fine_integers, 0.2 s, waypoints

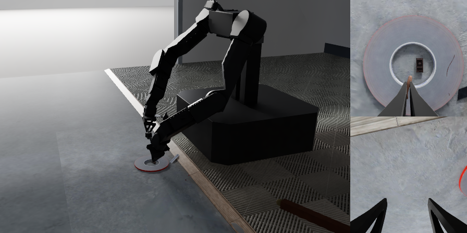R 386 -176 95, 13 -2 -99, 17 99 0, 61. L 427 74 39, 15 -39 -91, -94 -33 -2, 4. Camera 900 1687 883, -32 -88 -34, -94 34 0
38627,-17580,9519,2602,29952,-124,6090,42696,7376,3930,23271,-16587,5289,426

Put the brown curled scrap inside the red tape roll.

38627,-17571,9518,2606,29952,-121,6066,43786,5100,3758,24485,-14265,6081,0
